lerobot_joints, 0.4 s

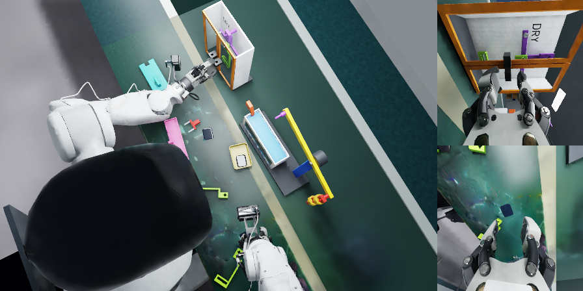R joints 40 -55 -69 -129 -1 9 24, 270 -162 107, 9 24 -97, 95 -32 0, 50. L joints 104 -58 -81 -86 -30 -31 20, 421 453 113, 96 27 1, -1 -1 100, 35. Camera 187 -75 1213, 10 21 -97, 90 -45 0
{"right_j1.pos": 39.6, "right_j2.pos": -54.8, "right_j3.pos": -69.0, "right_j4.pos": -129.3, "right_j5.pos": -0.5, "right_j6.pos": 8.8, "right_j7.pos": 23.5, "right_grip.pos": 41, "left_j1.pos": 103.8, "left_j2.pos": -58.0, "left_j3.pos": -81.4, "left_j4.pos": -86.2, "left_j5.pos": -30.3, "left_j6.pos": -30.8, "left_j7.pos": 20.4, "left_grip.pos": 29}

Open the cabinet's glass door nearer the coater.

{"right_j1.pos": 39.6, "right_j2.pos": -54.8, "right_j3.pos": -69.0, "right_j4.pos": -129.3, "right_j5.pos": -0.5, "right_j6.pos": 8.8, "right_j7.pos": 23.5, "right_grip.pos": 41, "left_j1.pos": 101.4, "left_j2.pos": -58.2, "left_j3.pos": -80.9, "left_j4.pos": -84.3, "left_j5.pos": -30.8, "left_j6.pos": -30.2, "left_j7.pos": 19.5, "left_grip.pos": 30}
